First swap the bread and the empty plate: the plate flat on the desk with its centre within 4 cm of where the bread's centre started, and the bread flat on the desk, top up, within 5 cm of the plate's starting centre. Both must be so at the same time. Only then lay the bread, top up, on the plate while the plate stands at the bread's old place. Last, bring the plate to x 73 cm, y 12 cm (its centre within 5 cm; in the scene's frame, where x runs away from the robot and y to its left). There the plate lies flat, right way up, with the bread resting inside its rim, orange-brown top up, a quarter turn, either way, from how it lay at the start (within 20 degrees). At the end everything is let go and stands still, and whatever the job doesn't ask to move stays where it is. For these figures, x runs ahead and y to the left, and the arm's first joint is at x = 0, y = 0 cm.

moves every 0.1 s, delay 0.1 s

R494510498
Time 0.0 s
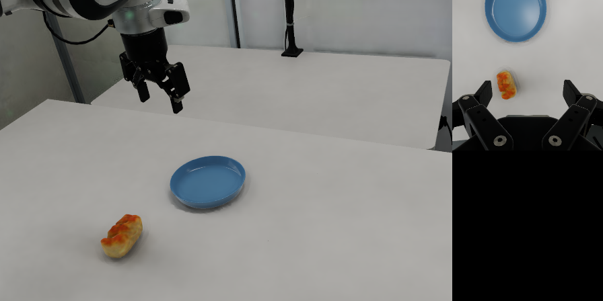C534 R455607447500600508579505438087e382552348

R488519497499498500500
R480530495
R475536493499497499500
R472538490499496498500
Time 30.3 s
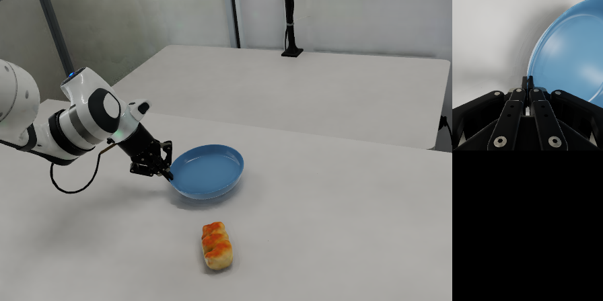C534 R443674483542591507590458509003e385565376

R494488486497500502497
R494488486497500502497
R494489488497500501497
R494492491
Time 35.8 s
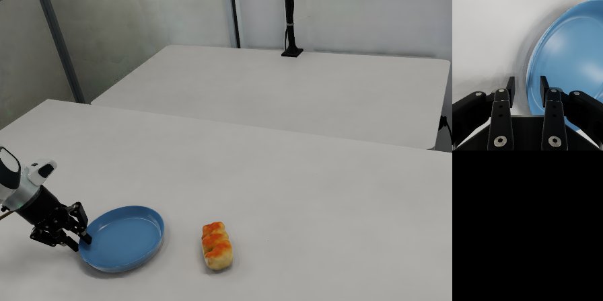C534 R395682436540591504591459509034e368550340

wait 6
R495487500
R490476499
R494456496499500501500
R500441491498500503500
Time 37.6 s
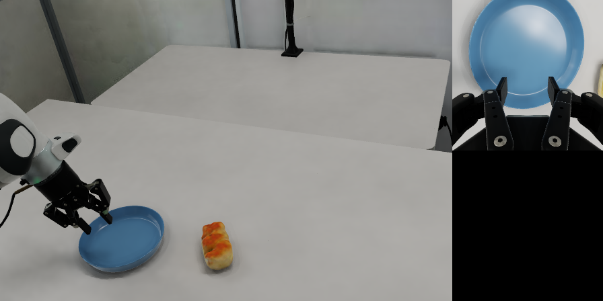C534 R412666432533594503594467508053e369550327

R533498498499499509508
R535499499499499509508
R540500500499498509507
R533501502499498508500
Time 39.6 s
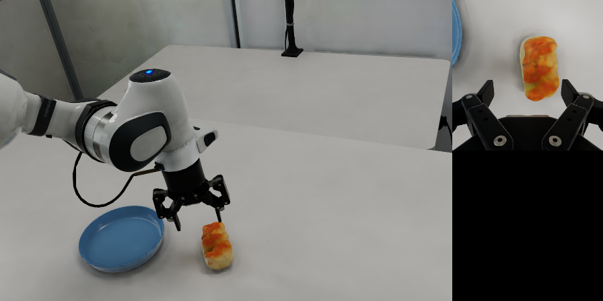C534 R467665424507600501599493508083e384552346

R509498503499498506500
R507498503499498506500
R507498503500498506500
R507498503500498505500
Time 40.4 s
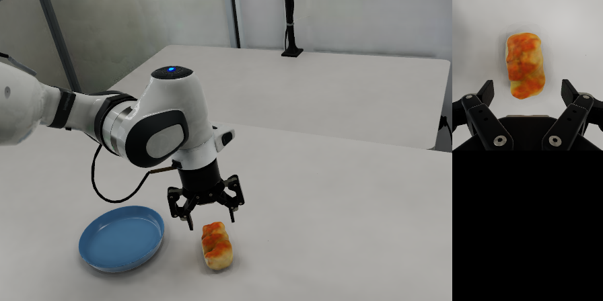C534 R473665423504600500600496508083e386554350

R497498505500498504500
R497498504500498504500
R498498504500498503500
R498499503
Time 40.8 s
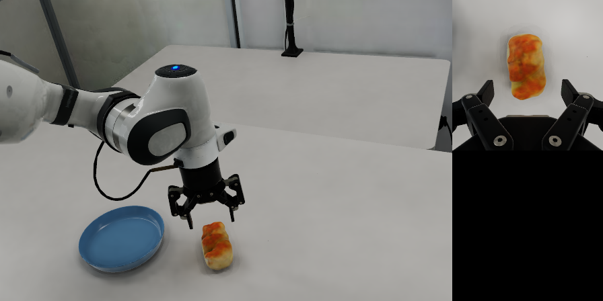C534 R473665423502600500600498509083e387554351

R498500503
R498501502
hold
hold
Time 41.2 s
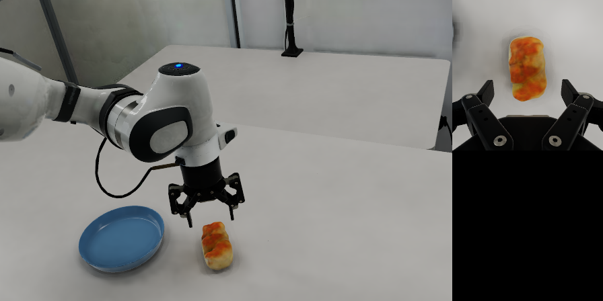C534 R472665424500600500600500510083e387554352

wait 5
R499511499
R499523499
R500534499
R501538500
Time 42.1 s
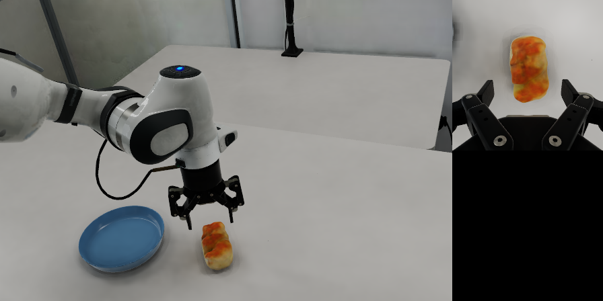C534 R472667424499600499600501510083e388555353

R503536501
R503530501
R503523501
R502518501
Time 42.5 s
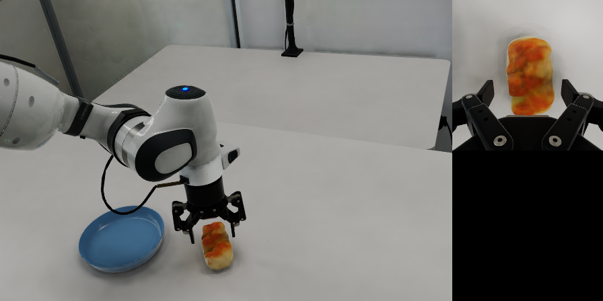C534 R472677424499600498600501509083e389557357

R502515501
R502514501
R501514501
R501514501
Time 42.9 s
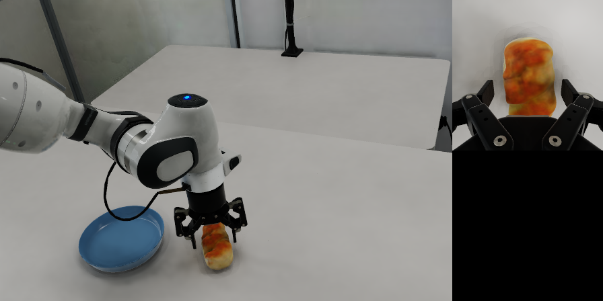C534 R472680424499600498600501509083e390557359

R501514501
R501511502502500499460
R501508502502500499460
R501505502502500498460
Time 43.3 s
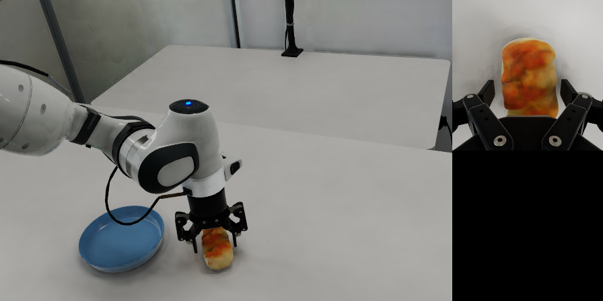C534 R472683423499600498600502509063e391558361

R502504502502500498460
R502504502502500498460
R500504500502500499460
R500504499501500499460
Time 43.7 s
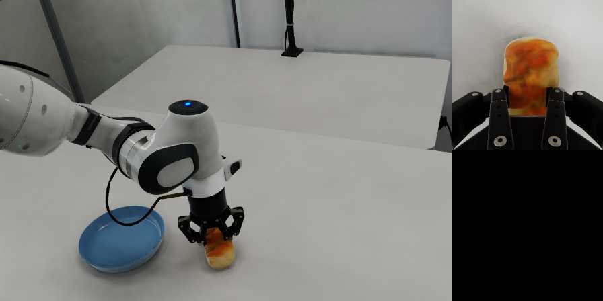C534 R472683424500600499600500509040e391558361

R499503499501500500460
R498503499500500500460
R498503498
R498503498
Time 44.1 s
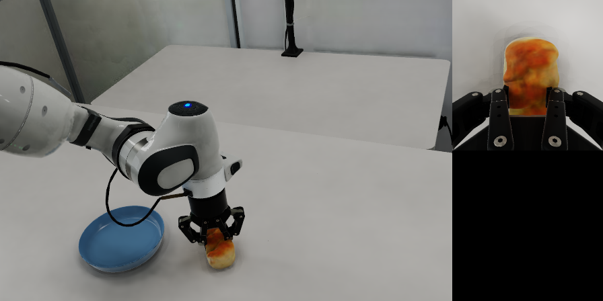C534 R472683424500600500600500509040e391558360

R498503498
R498503498
R498503498
R498503498
R498503498
R498503498
R498503498
R498503498
R498503498
R498503498
R498503498
R498503498
R498503498
R498503498
R498503498
R498498498
R498492498
R498480503
R497468508
R495469523
R493473534
R492480541
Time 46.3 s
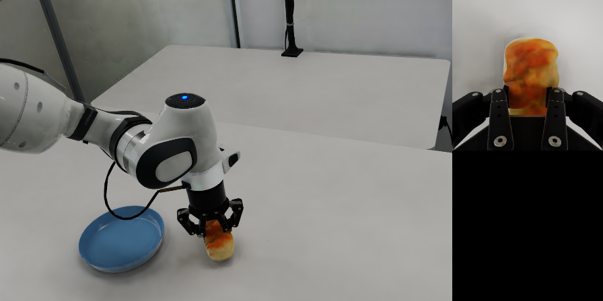C534 R472679428501600502599499510040e390558360

R492487546497502501490
R495493548496502501490
R496496550496502501490
R499497537496502501490
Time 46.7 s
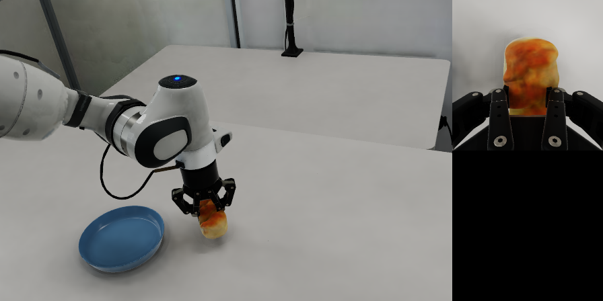C534 R469676441501600503599498511040e390559364

R499496538496502501490
R498495541497503501490
R496493547497503502490
R497493537497503502490
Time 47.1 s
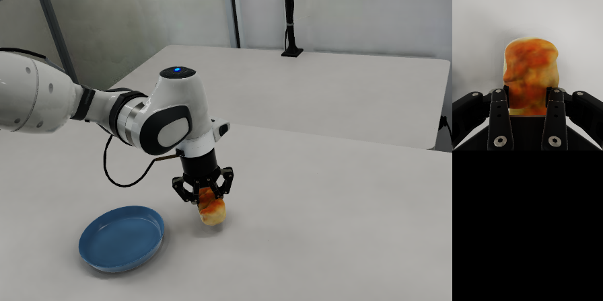C534 R468676454501600503599498511040e392564371

R497494539497502501490
R497494542497502501490
R496494547497502501490
R496494538496502501490
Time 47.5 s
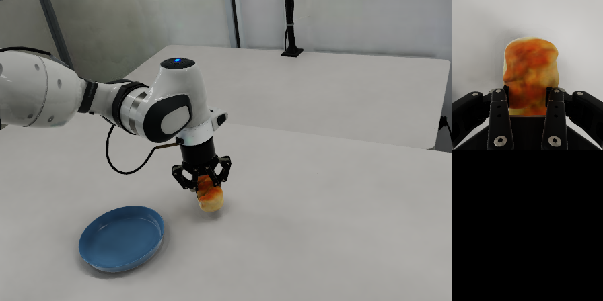C534 R466676466501600503599499511040e393568377

R497498537496503501490
R497501535496503501490
R498502535497503501490
R497501532497502500490
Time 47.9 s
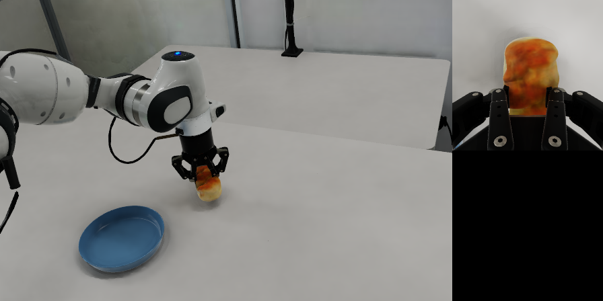C534 R465678475500600503599499511040e394574383

R498500527497502500490
R498501519497502500490
R498502512497502501490
R498503508497502501490
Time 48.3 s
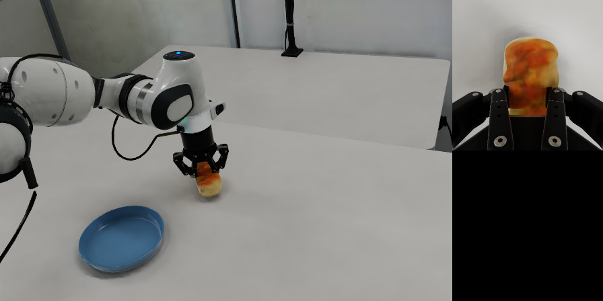C534 R465681481501600503599499511040e396579388

R498502506497502501490
R498501505497502501490
R498501505497502500490
R498502505497502500490
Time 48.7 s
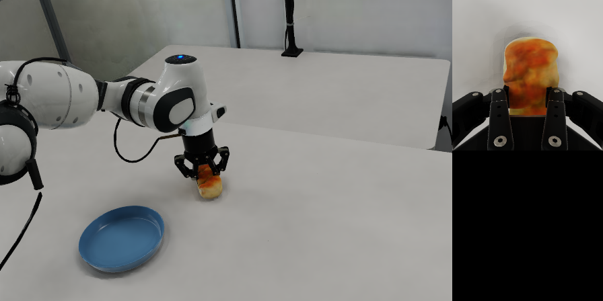C534 R465683482500600502599499511040e396580389

R498501505497502500540
R498501504497502500540
R497501504497502500540
R497500503497502500539
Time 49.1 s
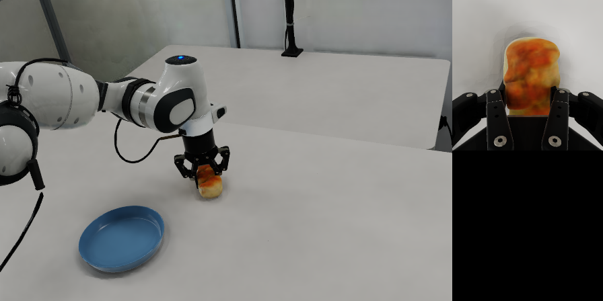C534 R465684482500600502599499511055e396581389

R498497504498503500525
R499494504498503500512
R499493503
R499495501
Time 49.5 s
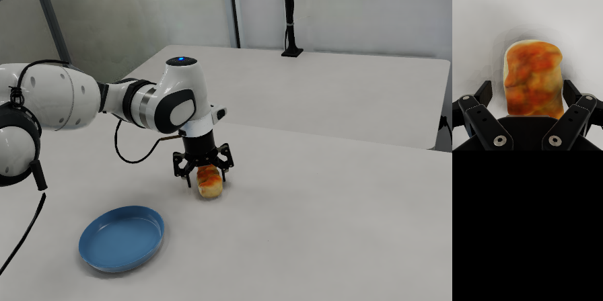C534 R465685483500600501600500510087e396582390

R500497500
R501500498
R502501497
R502501497
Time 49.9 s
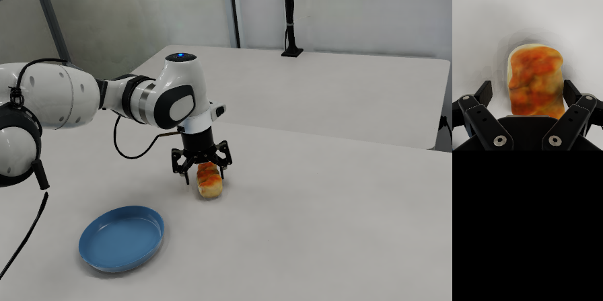C534 R464683484499600500600500509087e396582391

R502500497
R501499498
hold
hold
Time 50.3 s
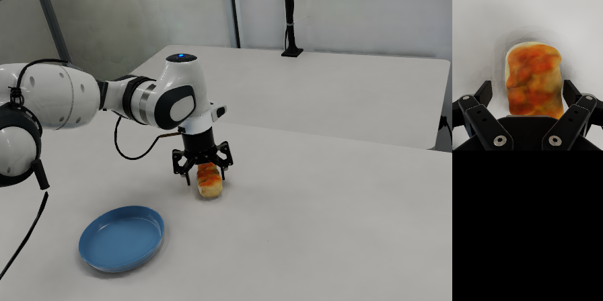C534 R465684483500600500600500508087e396583391

hold
R500499499500499500460
R500499499500499500460
R500499499500499500460
R500499499500499500460
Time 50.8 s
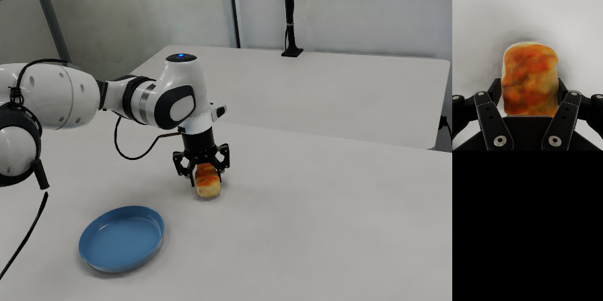C534 R465684483500600500600500509059e396583391

R500500499500499500460
R499500499500499500460
R499500499500499500460
R499500499500500500460
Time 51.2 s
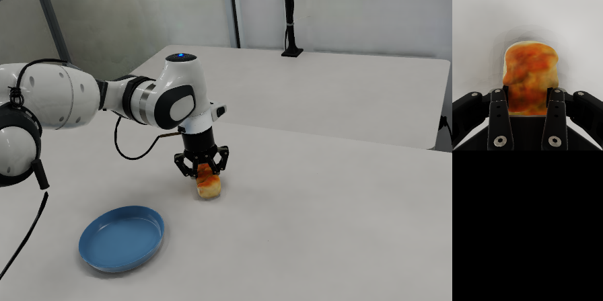C534 R465684483500600500600500509041e396583391

R499500499500500500460
R499500499500500500460
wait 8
R499492499
R499484500
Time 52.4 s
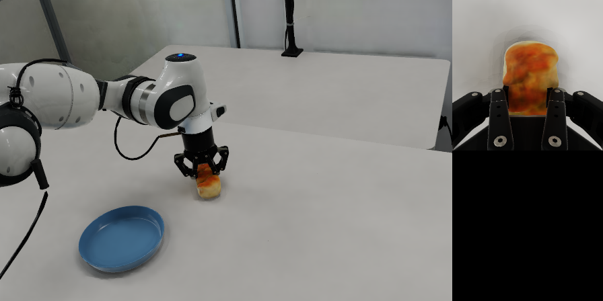C534 R465683483501600499600500509041e396582390

R499469499
R498458499
R488459490500497501490
R479465482500494500490
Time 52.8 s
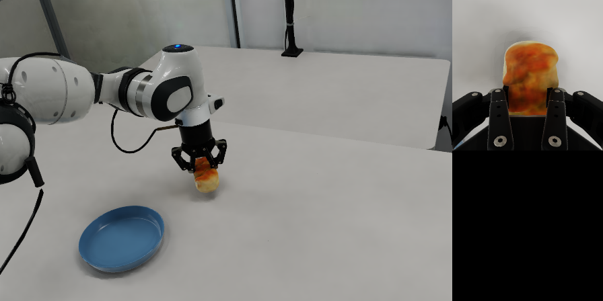C534 R464676482500600499600500510041e395579388

R475475478500493500490
R468486471500491501490
R466493468501490501490
R465498466502489500490
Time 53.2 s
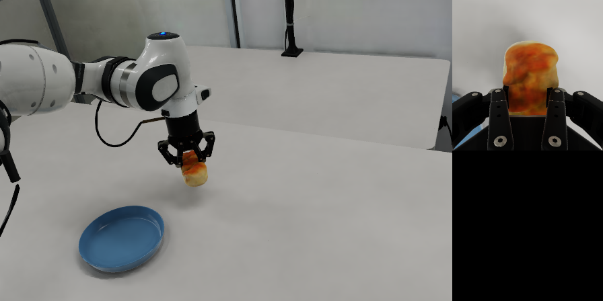C534 R457669476500600498599501517041e391571382

R472499474503491499490
R471498474503491499490
R469497474503491499490
R467497471503490499490
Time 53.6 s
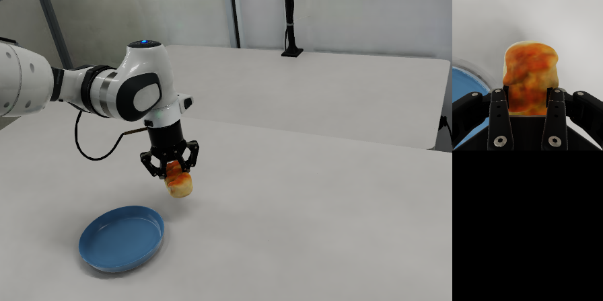C534 R448669467499600497597502526040e387564373

R474497478504492499490
R473496477504491499490
R472496476504490499490
R469496473504489499490
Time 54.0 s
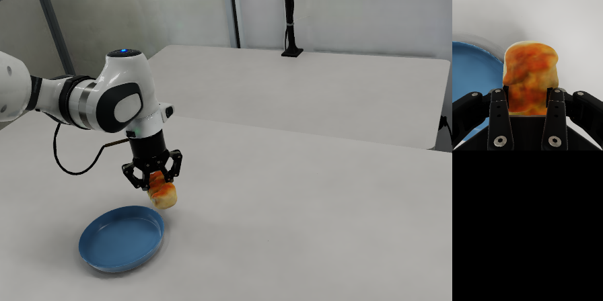C534 R438669459499600497594502535040e383558364

R475495480504492499490
R474495479504492499490
R473494477504491498490
R470495475504490498490
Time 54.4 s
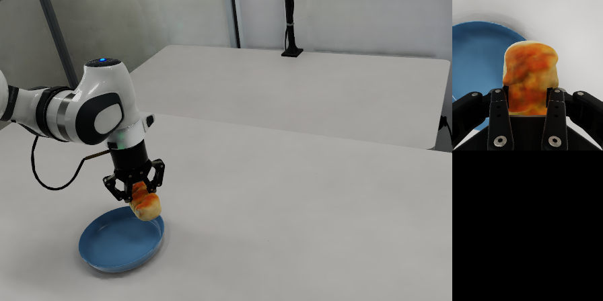C534 R429669450499600496590503543040e380554355

R476495481504492499490
R479503483505493499490
R483510487505494499490
R485516489504494498490
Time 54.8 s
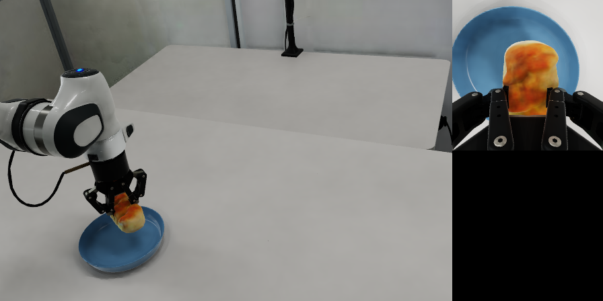C534 R421670442499600497586503551040e377551347

R487516492504495498490
R492510497504496499490
R498508502504498499490
R502506507504499499490
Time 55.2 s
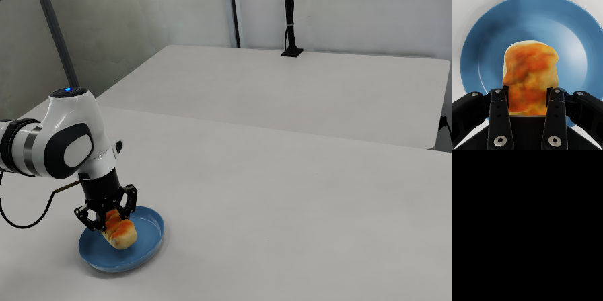C534 R416676437499600497583503555040e376551344

R504506509504500499490
R505506511504500499490
R505507512503500499490
R506508513503500499490
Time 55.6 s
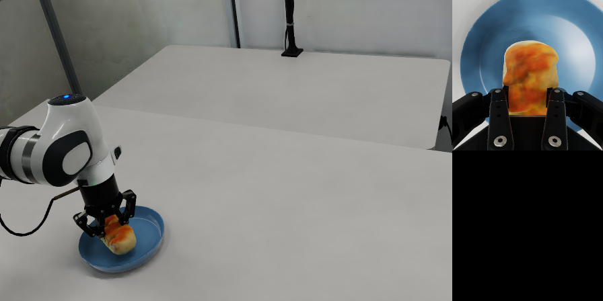C534 R415679435499600497583502556040e376551344

R506509513503500499490
R506508514503500499490
R506505514503501499540
R506503514503501499540
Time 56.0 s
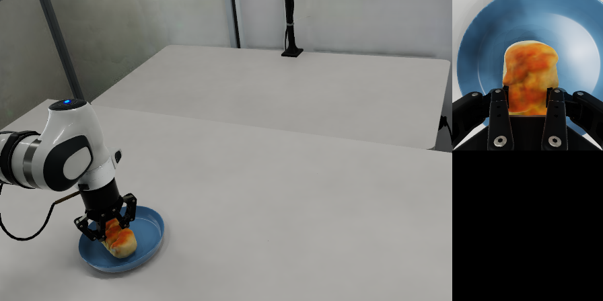C534 R415681435500600497583502556040e376551344

R506501514503501499540
R506500514503501499538
R506500514503501499525
R505501512502501500511
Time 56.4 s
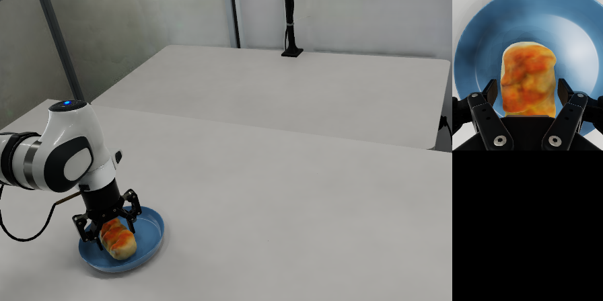C534 R415681436500600499583501556082e376551345

R504500509
R503500507
R502500505
R500500503
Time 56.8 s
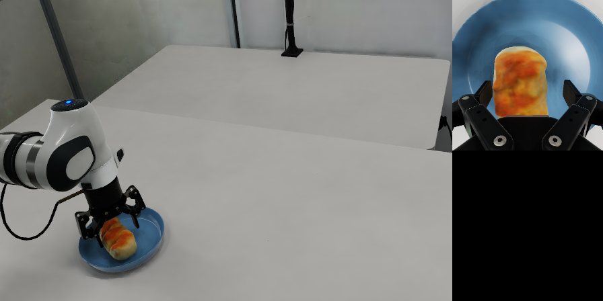C534 R416682438501600500583500556087e377551347

R500500500
hold
R500499498
R500499498
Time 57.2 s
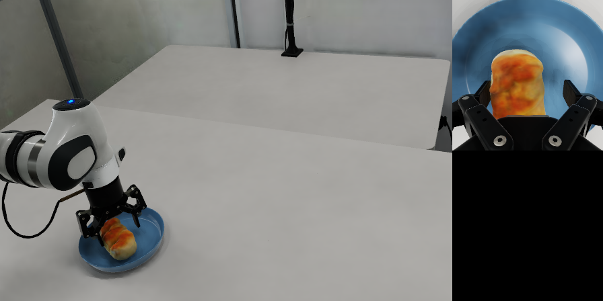C534 R416682439500600500583500555087e377552348

R500499498
R499499498
R499499499
R499499499
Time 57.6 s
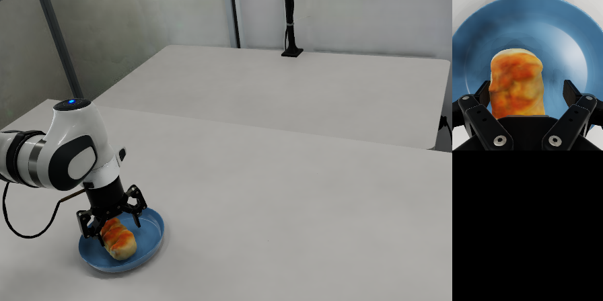C534 R417682439500600500583500556087e377551347

R499499499
R499499499
R499499498
R499499498
R499499498
R499499498
R499499498
R499499498
R499486498
R499474498
R494454498501503498495
R490439499502505496495
R480449498504512491485
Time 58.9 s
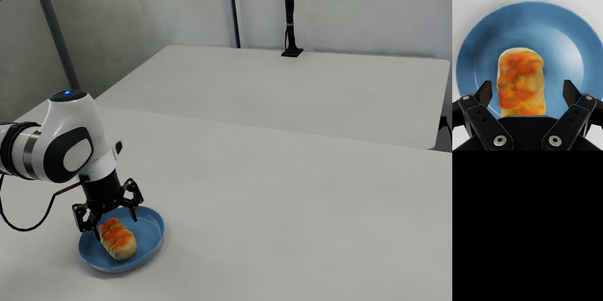C534 R415675439499600501583500555084e375551342

R472465495506517486489
R466486492506520484479
R463500490506521483489
R464506493507522482479
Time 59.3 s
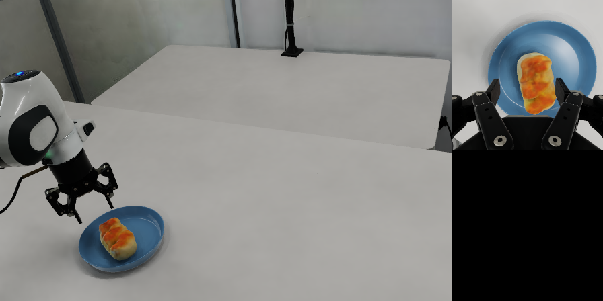C534 R406663439510599504590489542065e370550331

R467507495507522482489
R479505498506516486490
R483505500506514488489
R488505501505513489489
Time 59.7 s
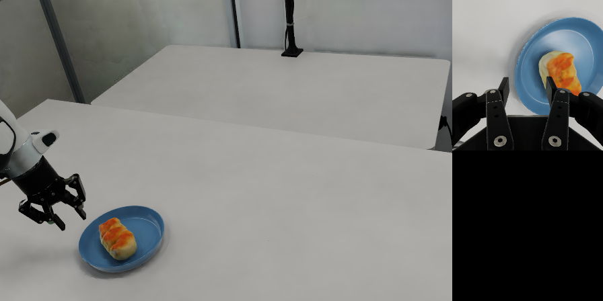C534 R394665437527596505593472523048e365550327

R488506501504513489490
R490505500503511490500
R495508501502508492500
R501510502501506494500
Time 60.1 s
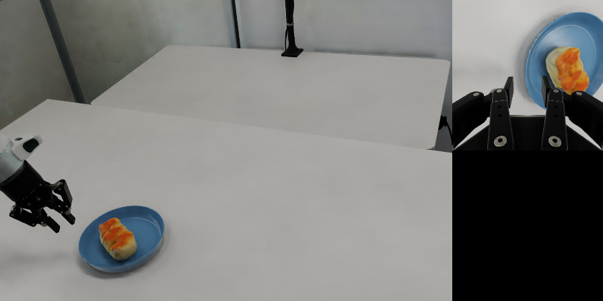C534 R389666436535594505593465513038e363550327

R504513503500505495500
R505514503500504496500
R504514504500503496500
R503514505501503496500
